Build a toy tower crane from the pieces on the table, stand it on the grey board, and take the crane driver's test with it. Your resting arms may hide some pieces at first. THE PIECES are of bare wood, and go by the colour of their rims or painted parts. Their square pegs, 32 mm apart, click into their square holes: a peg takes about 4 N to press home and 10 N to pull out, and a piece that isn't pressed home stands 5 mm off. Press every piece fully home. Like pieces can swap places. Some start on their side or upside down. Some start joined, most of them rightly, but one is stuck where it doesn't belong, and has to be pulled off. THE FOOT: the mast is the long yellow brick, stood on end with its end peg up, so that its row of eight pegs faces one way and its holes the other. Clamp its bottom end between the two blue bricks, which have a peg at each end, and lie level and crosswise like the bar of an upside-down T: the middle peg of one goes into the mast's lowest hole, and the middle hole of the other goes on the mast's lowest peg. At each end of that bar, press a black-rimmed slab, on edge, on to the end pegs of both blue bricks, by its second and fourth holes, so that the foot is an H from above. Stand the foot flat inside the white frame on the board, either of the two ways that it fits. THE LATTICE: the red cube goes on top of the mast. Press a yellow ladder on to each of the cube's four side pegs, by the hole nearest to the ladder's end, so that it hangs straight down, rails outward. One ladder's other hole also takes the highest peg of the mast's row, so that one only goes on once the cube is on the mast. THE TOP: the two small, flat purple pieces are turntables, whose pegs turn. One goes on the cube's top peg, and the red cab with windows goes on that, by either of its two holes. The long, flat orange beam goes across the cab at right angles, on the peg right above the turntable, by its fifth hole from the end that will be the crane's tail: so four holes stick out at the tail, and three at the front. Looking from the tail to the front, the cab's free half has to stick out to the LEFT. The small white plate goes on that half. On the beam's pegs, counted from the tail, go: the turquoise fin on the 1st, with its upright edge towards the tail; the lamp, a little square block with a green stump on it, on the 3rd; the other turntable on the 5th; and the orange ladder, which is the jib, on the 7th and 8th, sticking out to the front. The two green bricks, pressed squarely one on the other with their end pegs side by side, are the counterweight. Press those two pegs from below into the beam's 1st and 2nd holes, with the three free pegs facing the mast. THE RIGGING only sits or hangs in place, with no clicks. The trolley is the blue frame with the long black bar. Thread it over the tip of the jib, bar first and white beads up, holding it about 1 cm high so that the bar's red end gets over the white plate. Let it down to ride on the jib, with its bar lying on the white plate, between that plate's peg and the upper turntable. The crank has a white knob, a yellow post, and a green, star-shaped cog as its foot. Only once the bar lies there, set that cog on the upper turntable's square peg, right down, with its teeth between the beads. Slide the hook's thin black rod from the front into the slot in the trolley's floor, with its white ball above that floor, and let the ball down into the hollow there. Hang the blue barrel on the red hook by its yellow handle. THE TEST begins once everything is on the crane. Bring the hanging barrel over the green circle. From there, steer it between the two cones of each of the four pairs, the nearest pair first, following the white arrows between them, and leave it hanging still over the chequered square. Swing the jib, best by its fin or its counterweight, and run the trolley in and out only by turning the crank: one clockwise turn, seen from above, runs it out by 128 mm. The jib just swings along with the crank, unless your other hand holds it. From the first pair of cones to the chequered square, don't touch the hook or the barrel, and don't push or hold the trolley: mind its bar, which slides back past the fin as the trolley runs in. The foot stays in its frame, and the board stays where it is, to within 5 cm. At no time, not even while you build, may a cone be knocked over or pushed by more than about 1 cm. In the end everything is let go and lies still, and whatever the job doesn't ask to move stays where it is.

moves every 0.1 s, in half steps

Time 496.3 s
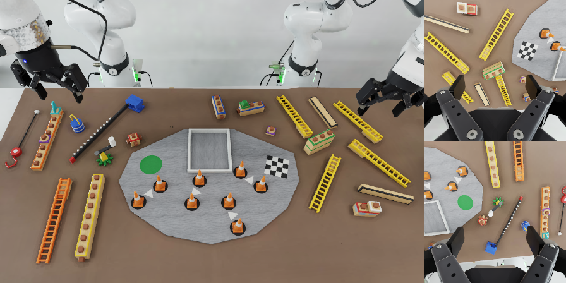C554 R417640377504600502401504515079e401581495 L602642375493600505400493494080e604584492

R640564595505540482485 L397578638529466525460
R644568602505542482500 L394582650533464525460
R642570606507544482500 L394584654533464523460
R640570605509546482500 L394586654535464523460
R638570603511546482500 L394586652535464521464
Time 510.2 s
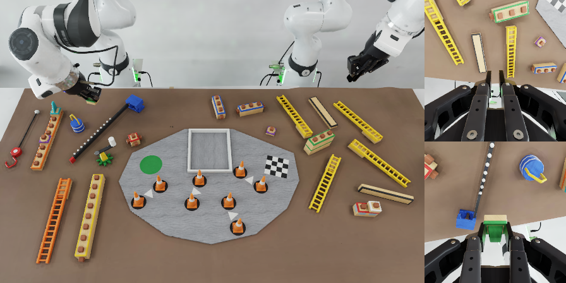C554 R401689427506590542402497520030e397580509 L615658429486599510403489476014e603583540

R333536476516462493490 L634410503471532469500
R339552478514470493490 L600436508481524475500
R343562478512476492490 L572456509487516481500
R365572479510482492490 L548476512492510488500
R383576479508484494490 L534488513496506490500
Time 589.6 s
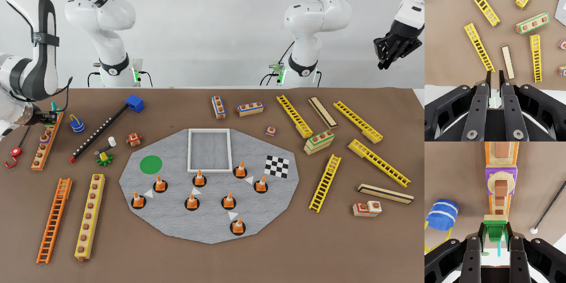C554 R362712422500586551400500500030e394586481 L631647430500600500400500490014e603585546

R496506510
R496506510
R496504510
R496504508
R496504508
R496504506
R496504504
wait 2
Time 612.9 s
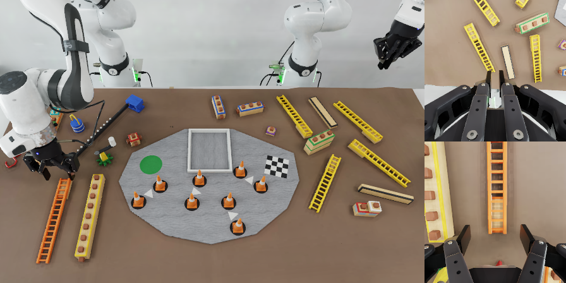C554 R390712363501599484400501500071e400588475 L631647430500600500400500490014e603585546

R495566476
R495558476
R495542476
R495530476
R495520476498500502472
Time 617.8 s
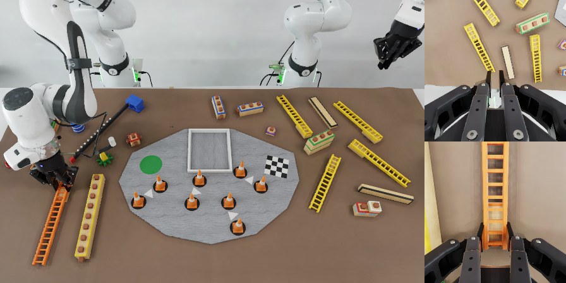C554 R389721359500599483400500500031e400592468 L631647430500600500400500490014e603585546

R479414523
R448404552
R421402581
R392416614
R375428637502496502490
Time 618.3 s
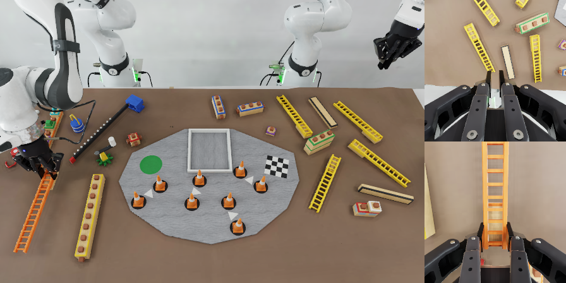C554 R378710366500598482400500501031e398587477 L631647430500600500400500490014e603585546

R383450636
R399468626
R434492596
R459510566
R483518537
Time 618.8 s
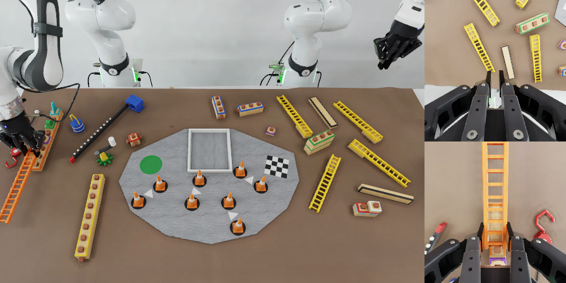C554 R361710384500599484400500500031e394583489 L631647430500600500400500490014e603585546

R493518520
R496510510
R496504504
R496498500
R496494498
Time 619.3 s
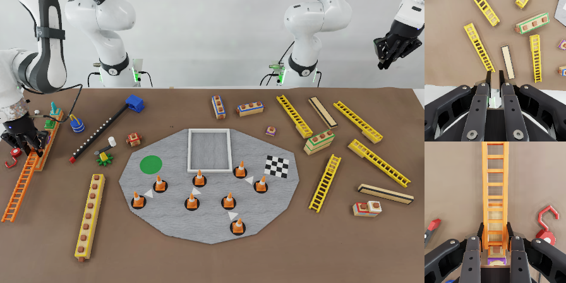C554 R361714386500599484400500500031e394583488 L631647430500600500400500490014e603585546

R496492498
R496490498
R496490498
R496490500
R496490500
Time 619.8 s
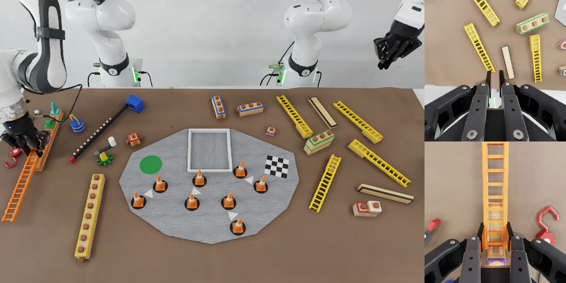C554 R361713386500599483400500499031e394583488 L631647430500600500400500490014e603585546

R498490500
R498492500
R500494502
R502496504
R502496504
R504496504
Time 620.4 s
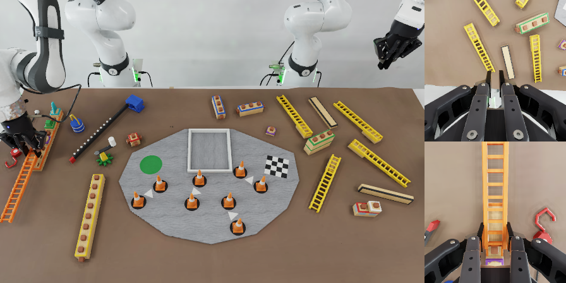C554 R360713385499598483400499499031e394583488 L631647430500600500400500490014e603585546

R504498506
R502498506
R502500504
R502502504
hold
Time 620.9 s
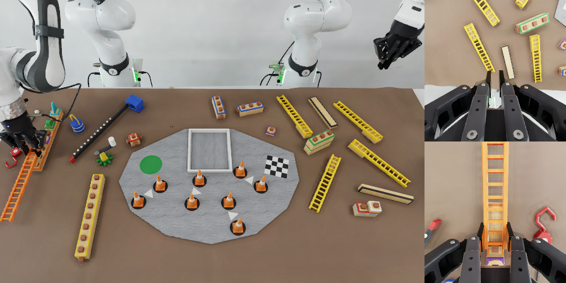C554 R361712386500599483400500499031e394583489 L631647430500600500400500490014e603585546

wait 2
R500504504
R500506506
R500506502
R500506500
R498504496
R498504496
R498504496
R498504496
R498502494
R498502494
R498502494
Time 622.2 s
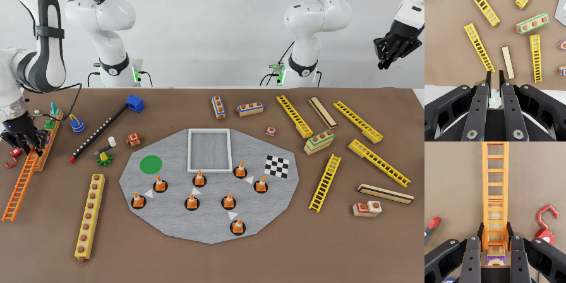C554 R361713386500599484400500499031e394583489 L631647430500600500400500490014e603585546

R498504496
R498504498
R500504498
R500504498
hold
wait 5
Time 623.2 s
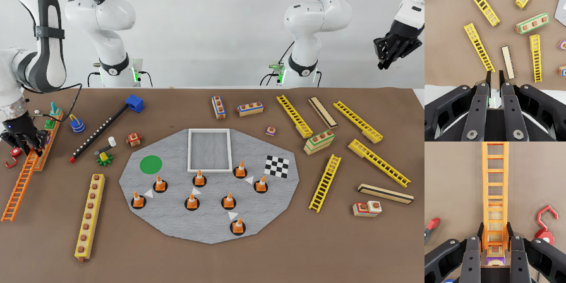C554 R361713386500599483400500499031e394583489 L631647430500600500400500490014e603585546

hold
hold
hold
R500502496498500498490
R500502496
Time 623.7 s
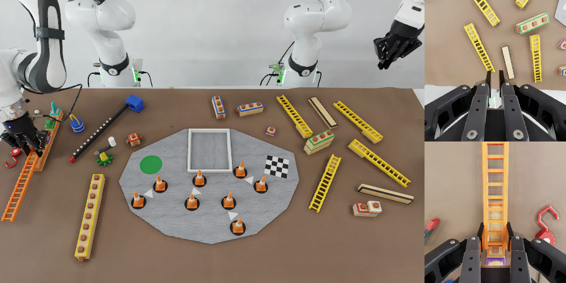C554 R361714386500598483400500499031e394583488 L631647430500600500400500490014e603585546

R500504498
R500504500
R500504500
R500506500
R500508500
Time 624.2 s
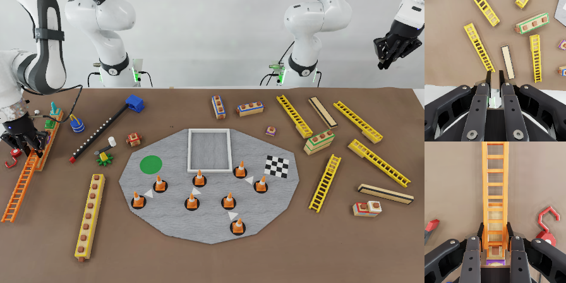C554 R361714386501598482400501499031e394584488 L631647430500600500400500490014e603585546

R500508500
R500510502
R500512502
R500514504
R500514504
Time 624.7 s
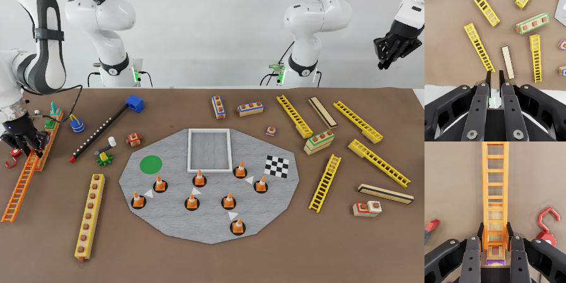C554 R361714386501598482400501499031e394584488 L631647430500600500400500490014e603585546

R500514504
R500514504
R500514504
R500514504
R500514504
R500514504
R500514504
R500514504
R500514504
R498510502
R494508500
R498508504
R500506508
R496506506
R492506504
R494508508
R496508512
R496510510
R494512510
R494512510
R494512510
R494512510
R494512510
R494512510
R494512510
R494512510
R494512510
R496506508
R498498506
R498492504
R500488502
R500486502
R500484502
R500486502
R500490502
R500492502
R500494502
R500494502
R500494502
R500494502
R500494502
R500494502
R500494502
R500494504
R502494504
R502496504
R502496504
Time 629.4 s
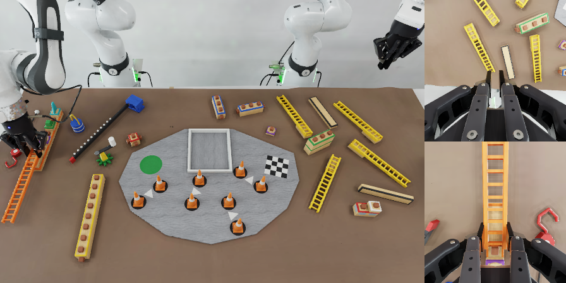C554 R361714385501598482400500498031e394584488 L631647430500600500400500490014e603585546

R502496504
R502496502
R502496502
R502496502
hold
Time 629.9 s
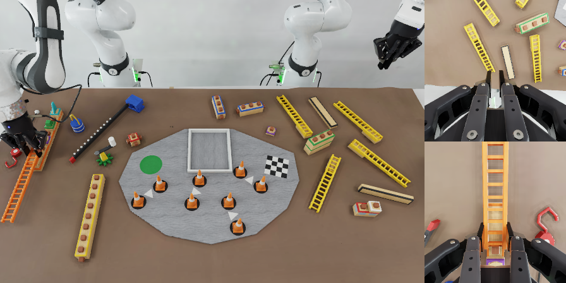C554 R361713385501598482400501499031e394583488 L631647430500600500400500490014e603585546

hold
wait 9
R498498502
R498496504
R498498502
R498502500
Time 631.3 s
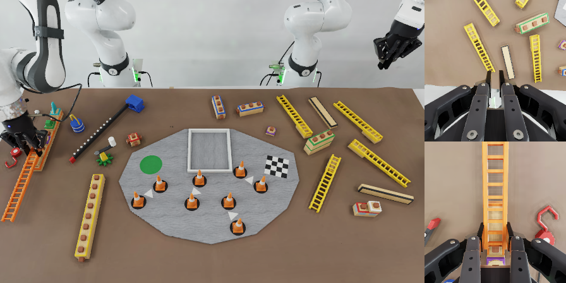C554 R361713386501598483400501499031e394583489 L631647430500600500400500490014e603585546

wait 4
R498504498
R498506498
R498506498
R498506496
R498508496
R498508496
R498512496
R498512496
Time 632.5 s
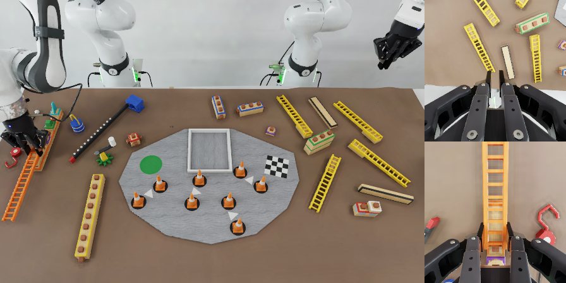C554 R361714387501598483400501499031e394583489 L631647430500600500400500490014e603585546

R498514496
R500514496
R500516496
R500516496
R500514494
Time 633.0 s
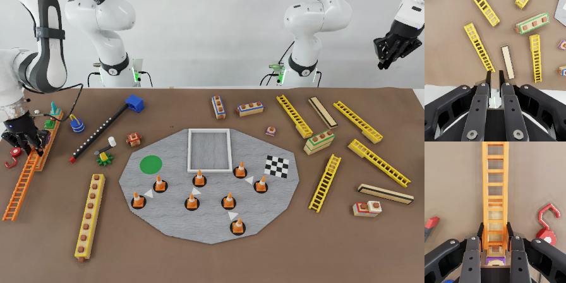C554 R361714387500598482400500499031e394583489 L631647430500600500400500490014e603585546

R500514496
R500514496
R500514496
R500514496
R500514496
R500514496
R500514498
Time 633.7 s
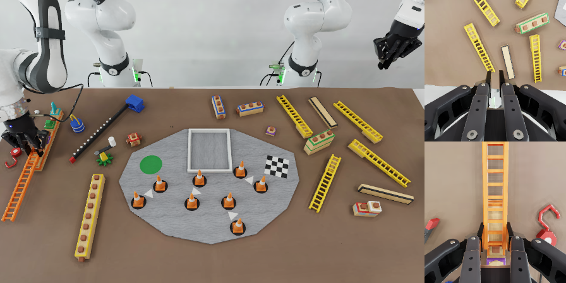C554 R361714387501598481400500499031e394583488 L631647430500600500400500490014e603585546

R498514498
R498514498
R500512494
R502508490
R496508490
R492506490
R496506488
R501506486
R497508486
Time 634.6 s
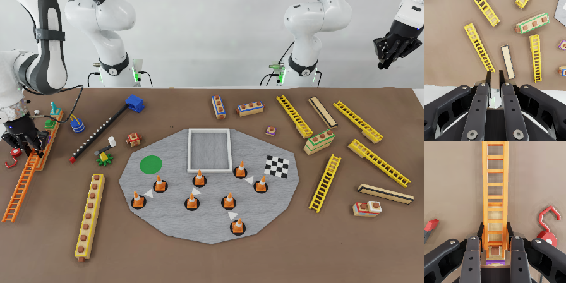C554 R361715386501598482400500499031e394584488 L631647430500600500400500490014e603585546

R491504486
R493500484
R495502486
R495502486
R495502486
R495502486
R495502486
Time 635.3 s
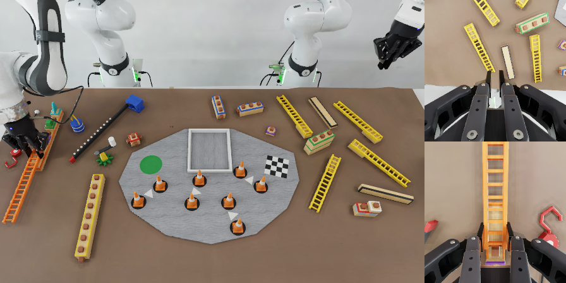C554 R361716386501598482400501499031e394584487 L631647430500600500400500490014e603585546

R495502486
R496502488
R496502490
R496502490
R496500492
R498512498
R500524506
R501534514502498500490
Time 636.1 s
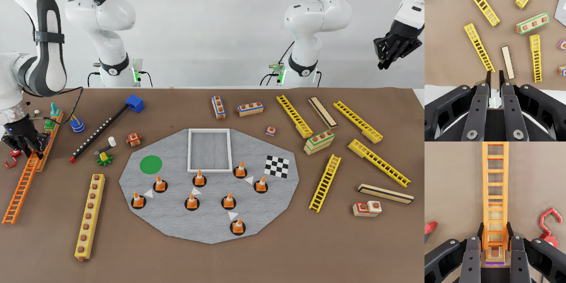C554 R361716385501598482400501499031e394584486 L631647430500600500400500490014e603585546

R503544520506498500490
R503544522508498502490
R503542524510498506490
R500500500500500500490
hold
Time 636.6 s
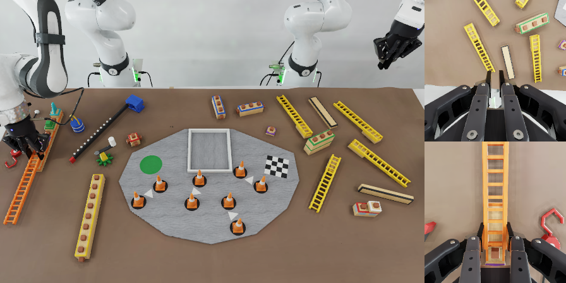C554 R361717385501598482400501499031e394584485 L631647430500600500400500490014e603585546

R500498500
R500496502
R500494502
R502492504
R502492504
R502492504
R502492506
R500492506
R500490508502500500490
R500490508
R500490508502500500514
R500490508502500500513
R500490508502500500513
R500490508502500500508
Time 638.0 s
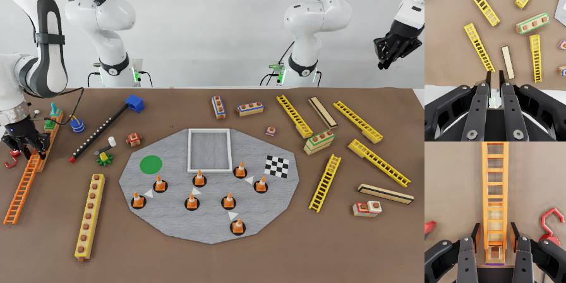C554 R361717386501598482400501499044e394584486 L631647430500600500400500490014e603585546

R500490506
R502490504
R502484504
R504480504
R502464506
